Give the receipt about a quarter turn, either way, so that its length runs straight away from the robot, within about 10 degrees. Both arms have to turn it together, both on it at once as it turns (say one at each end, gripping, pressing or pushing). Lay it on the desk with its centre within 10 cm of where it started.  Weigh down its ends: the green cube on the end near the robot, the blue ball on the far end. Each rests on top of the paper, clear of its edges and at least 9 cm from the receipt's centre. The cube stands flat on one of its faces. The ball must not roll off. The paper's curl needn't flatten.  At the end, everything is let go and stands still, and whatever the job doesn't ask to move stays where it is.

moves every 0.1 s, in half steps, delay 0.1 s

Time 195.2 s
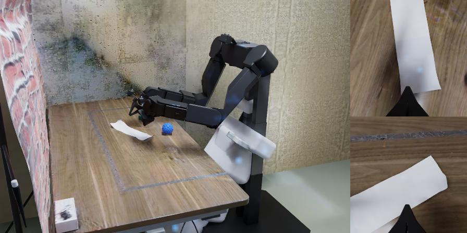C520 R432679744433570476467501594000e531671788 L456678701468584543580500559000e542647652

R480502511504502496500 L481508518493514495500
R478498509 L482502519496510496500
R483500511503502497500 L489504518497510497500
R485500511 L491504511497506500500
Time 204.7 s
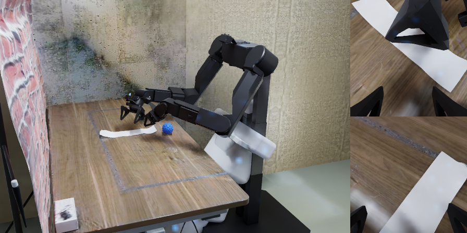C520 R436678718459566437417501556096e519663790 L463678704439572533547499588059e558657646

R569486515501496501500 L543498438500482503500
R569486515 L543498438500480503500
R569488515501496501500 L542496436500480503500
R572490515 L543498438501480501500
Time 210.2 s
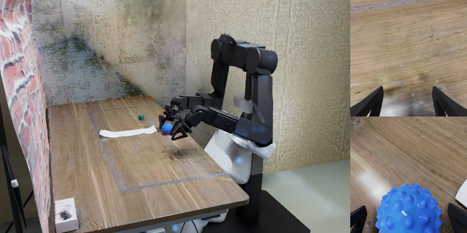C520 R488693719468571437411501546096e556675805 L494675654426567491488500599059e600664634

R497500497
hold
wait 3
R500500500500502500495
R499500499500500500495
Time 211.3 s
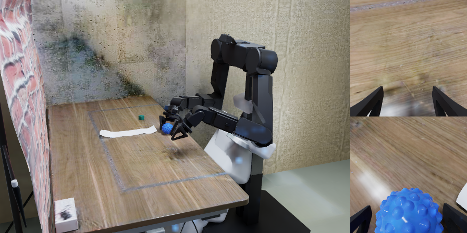C520 R487693718468571437411500546082e556675804 L494675654426567491488500599059e600664634

R500500500500500500492
R499500501500500500492
R500500500500500500492
R499500501500500500492
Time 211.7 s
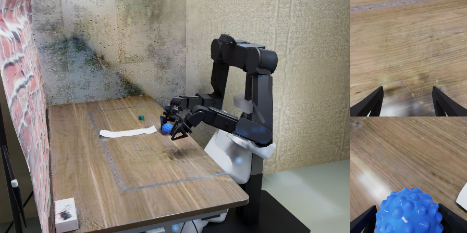C520 R487693718468571437411500546068e556675804 L494675654426567491488500599059e600664634

R500500500500500500492
R499500501500500500492
R500500500500500500492
R500500503500500500492
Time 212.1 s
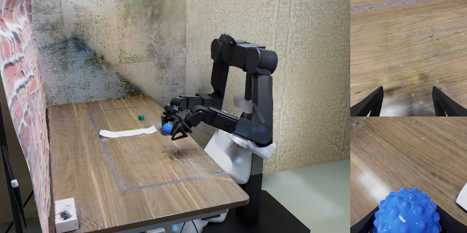C520 R487693718468571437411500546057e556675803 L494675654426567491488500599059e600664634

R500500503500500500492
R499500501500500500492
R500500503500500500495
R499500501500500500495
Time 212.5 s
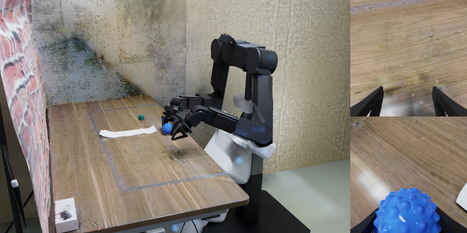C520 R487693718468571437411500546055e556675803 L494675654426567491488500599059e600664634

R489484500500500500506
R477468499
R442442496500506503500
R418428494498512504500
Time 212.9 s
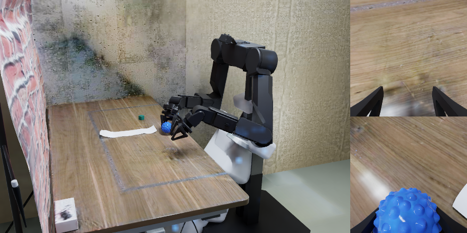C520 R484689717469572438411502546055e551674801 L494675654426567491488500599059e600664634

R407438494497516506500
R420460493497518503500
R434480490499516499500
R459488494499510499500
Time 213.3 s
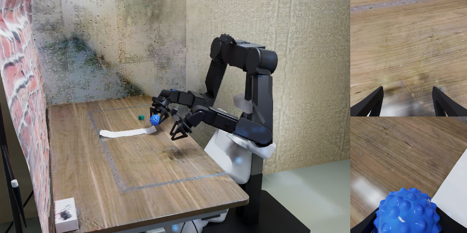C520 R468679716461571441416500555055e540673796 L494675654426567491488500599059e600664634

R451488497500512500500
R438490498500518500500
R421484491497520500500
R451488494497512500500
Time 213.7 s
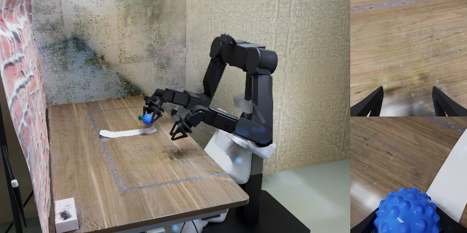C520 R456677716455571446422499563055e534671791 L494675654426567491488500599059e600664634

R455498495499512499500
R439500496499516499500
R424498491499518499500
R449490492497512500500
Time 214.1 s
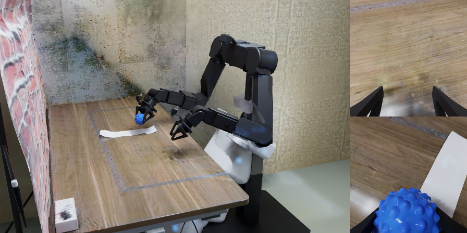C520 R445676715450571450429499570055e528669786 L494675654426567491488500599059e600664634

R456500494497512497500
R441506495499518499500
R427508492500520497500
R454496491499512499500
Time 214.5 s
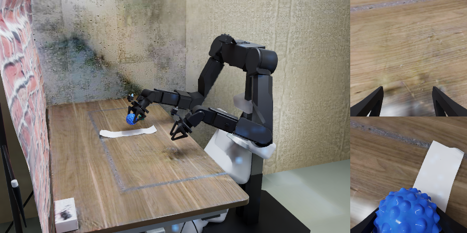C520 R433677714445571456437499577055e521666781 L494675654426567491488500599059e600664634

R456506491499512499500
R441512495499518499500
R431516490499520496500
R455500490499512499500
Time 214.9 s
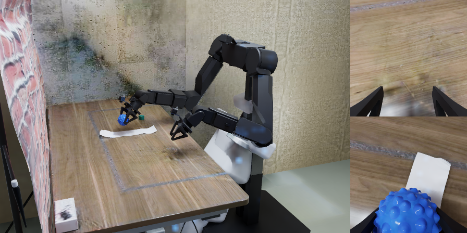C520 R422678713440570462446499584055e515661776 L494675654426567491488500599059e600664634

R464510490499510496500
R458516496499512499500
R459520494499512496500
R465506492500510497500
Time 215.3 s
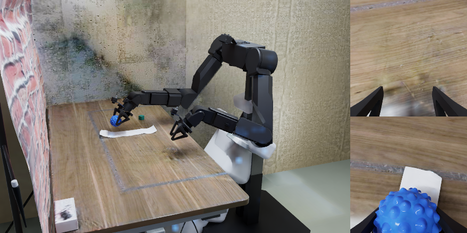C520 R413679713438570466452500588055e509656771 L494675654426567491488500599059e600664634

R472506490500508497500
R483508491499506499500
R488510492
R489510494499504499500
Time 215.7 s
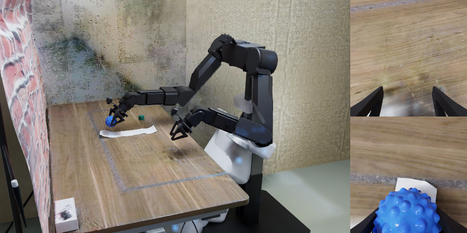C520 R409680712436571469456499590055e505652768 L494675654426567491488500599059e600664634

R486504494499506499500
R488502490
R488502490499504499500
R490504493
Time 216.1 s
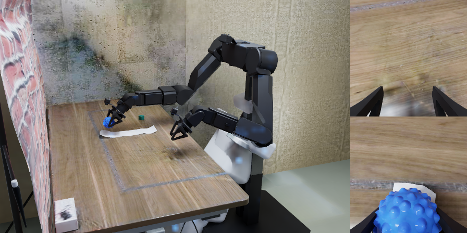C520 R405681712435571471459500591055e503650767 L494675654426567491488500599059e600664634

R496502493
R502500493
R502500493
R502498493
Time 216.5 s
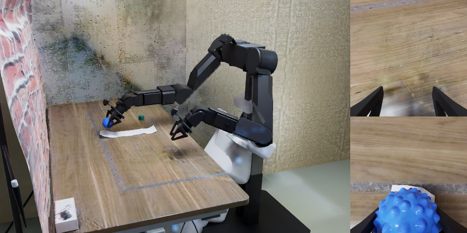C520 R405682712436571472459500591055e503649766 L494675654426567491488500599059e600664634

R502500493
R502500496
hold
hold
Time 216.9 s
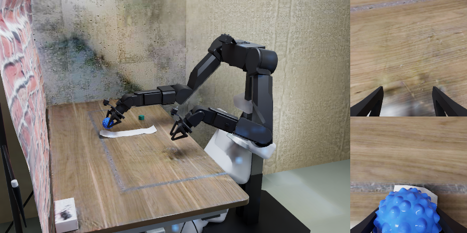C520 R405682711436571471459500591055e502649766 L494675654426567491488500599059e600664634

hold
R494514500
R490528501
R494538503
R500536503
R501530501
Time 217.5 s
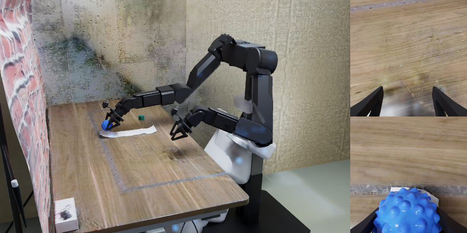C520 R403687712435571471460500592055e502648765 L494675654426567491488500599059e600664634

R500522500
R499516499
R500512497
R501512499
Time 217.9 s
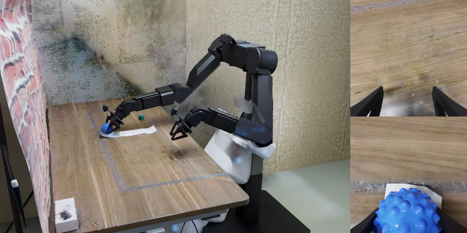C520 R403691712435571472460500592055e501647765 L494675654426567491488500599059e600664634

R501514499
R500514497
R500508497
R503506497
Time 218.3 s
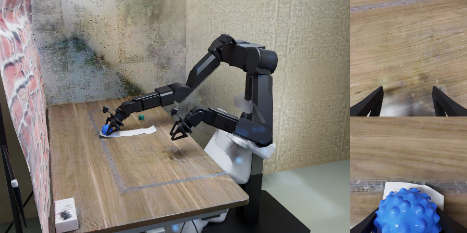C520 R403693712435571472460500592055e501647765 L494675654426567491488500599059e600664634

R503504497
R503504497
R503504497
R503504497
R503502497
R501502499
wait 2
R503502500500500500534
R501502499500500500534
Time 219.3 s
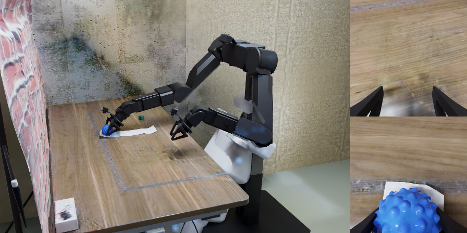C520 R403693712435571471460500592067e501647765 L494675654426567491488500599059e600664634

R500500500500500500522
hold
hold
hold
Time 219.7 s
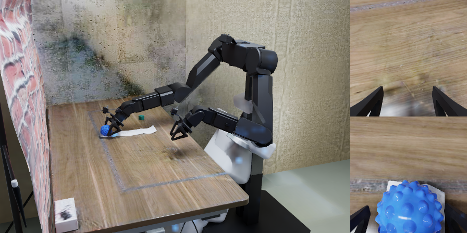C520 R403693711436571471460501592089e501647765 L494675654426567491488500599059e600664634

hold
R510484510
R519470518
R532438541498502507500
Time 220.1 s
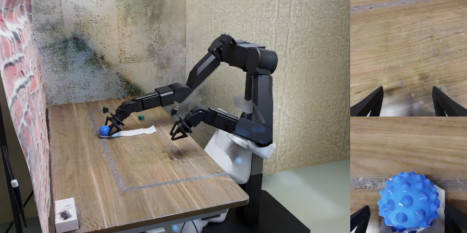C520 R406691711437572471459501591089e504650766 L494675654426567491488500599059e600664634

R549424561498504507500
R538424576497512511500
R525430580497520511500
R530440570500520508500
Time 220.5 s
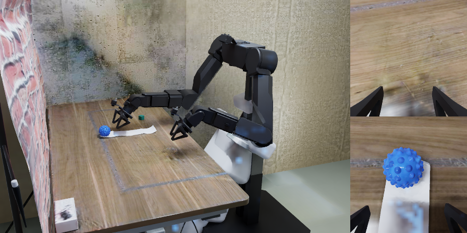C520 R417682721436573475465502594089e513660772 L494675654426567491488500599059e600664634

R518460546500512508500
R521472549498514507500
R531476566500524503500
R541474571501526504500
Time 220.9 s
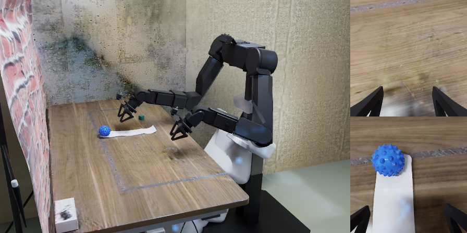C520 R423677730433572483477501597089e520665774 L494675654426567491488500599059e600664634

R544478565500524503500
R541476565498526504500
R535480555498524504500
R539488548497524503500
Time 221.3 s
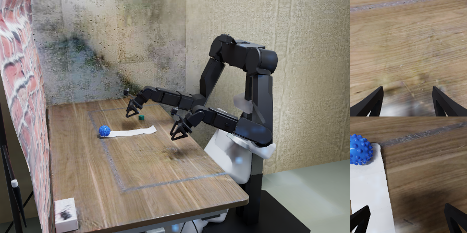C520 R431676743431573497495499600089e528670777 L494675654426567491488500599059e600664634

R545490551497528503500
R537494542497520503500
R537496545499522501500e529512511
R540496558499530501500
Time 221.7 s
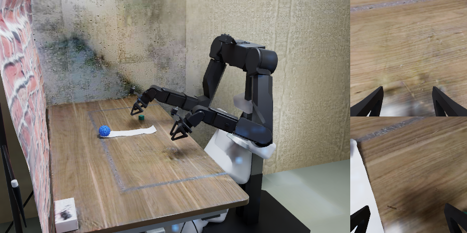C520 R438676752432573509513500599089e535673777 L494675654426567491488500599059e600664634

R531496539499518501500
R535502541499520501500
R536500551499528501500
R534506539497522500500
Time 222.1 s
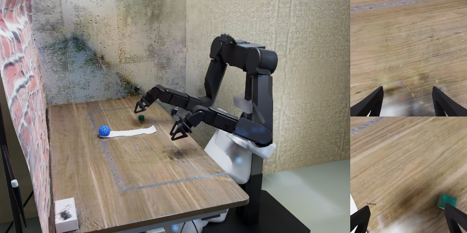C520 R445677762435573521530499595089e539675778 L494675654426567491488500599059e600664634

R526506536499518501500
R524504535499518501500
R523506533497516500500
R519504526497514500500
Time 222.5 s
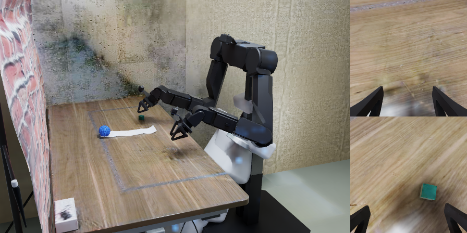C520 R449679767438574528540499591089e543676777 L494675654426567491488500599059e600664634

R516500523499512501500
R512498516499508501500
R512500516499506501500
R511500517499506501500
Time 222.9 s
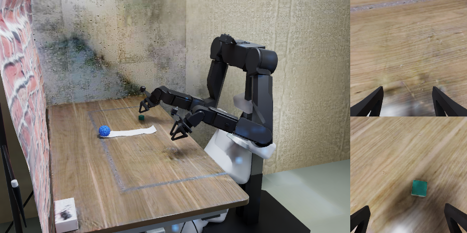C520 R451680770440574531545500589089e545676777 L494675654426567491488500599059e600664634

R512502519499508501500
R512502519500508503500
R512502516500508500500
R510500510
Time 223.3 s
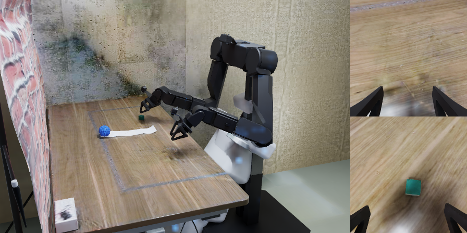C520 R452681773442574533549499587089e546677777 L494675654426567491488500599059e600664634

R504496507
R503496506e501500510
R503496506
R500494506
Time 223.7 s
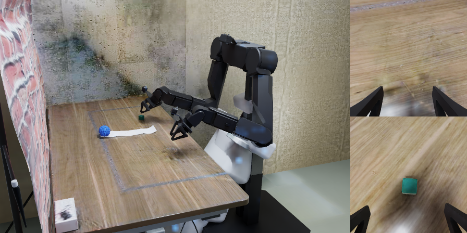C520 R453681773443575534551500586089e546677776 L494675654426567491488500599059e600664634

R501494504
R501496504
R501496504
R500498503
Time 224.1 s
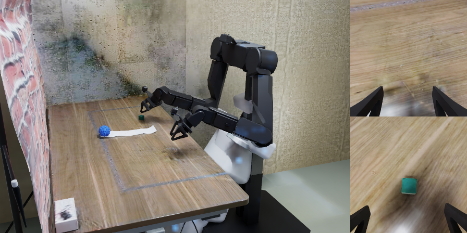C520 R453681773442575534551500586089e546677777 L494675654426567491488500599059e600664634

R498496504
R498496504
R498498504
hold
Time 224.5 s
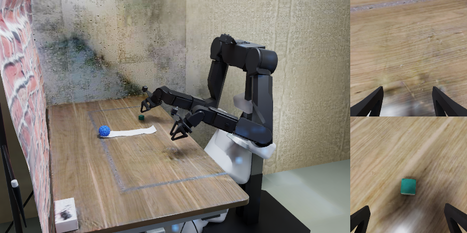C520 R453680774442574534551500586089e546677777 L494675654426567491488500599059e600664634

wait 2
R494510505500504500495
R488520508500510500495
R480542511499516499492
R474556510499516496492
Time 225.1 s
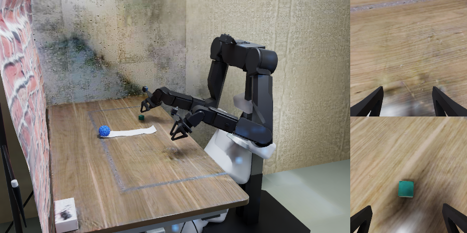C520 R452683776442572538556500583081e546677777 L494675654426567491488500599059e600664634

R479546506497512494492
R483540499496506493492
R487538498495504494492e483494508
R487534501496502496492e483494513
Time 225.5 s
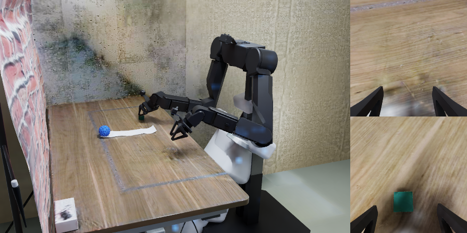C520 R449691778446574540561502579067e543676777 L494675654426567491488500599059e600664634

R483522505
R486518505
R489516500
R489514502
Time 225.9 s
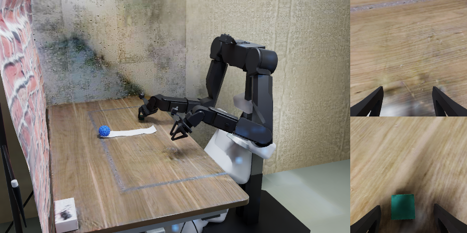C520 R447694779446574540560500580063e542675778 L494675654426567491488500599059e600664634

R488516505
R487516507e483494513
R488510505e484494512
R490502504
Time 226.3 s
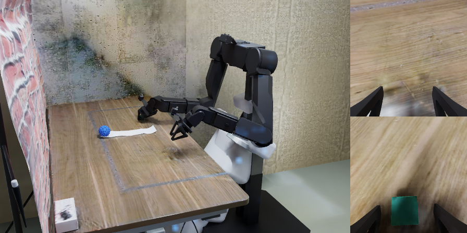C520 R446696780447574540560500580063e541675779 L494675654426567491488500599059e600664634

R493500495
R493502493
R493502493
R493502493
R497502494
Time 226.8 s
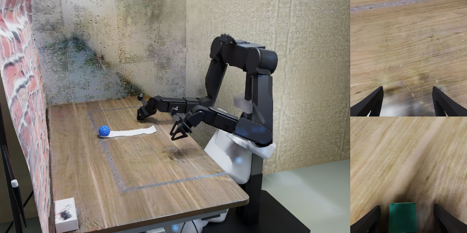C520 R445696780446574540560500580063e540675780 L494675654426567491488500599059e600664634

R500502494
R500502494
hold
hold
hold
